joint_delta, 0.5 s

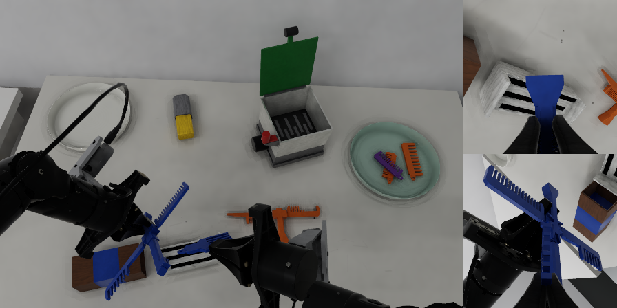R joints 53 80 -50 61 12 56, 223 56 207, 32 81 -49, -69 -16 -71, 4. L joints -9 85 -53 -31 54 -39, 278 188 120, 11 -45 -89, 75 -55 37, 12. Camera 89 31 688, 50 4 -86, 7 -100 0

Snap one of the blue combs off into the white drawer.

R498500497500507500496 L500501501495498496488
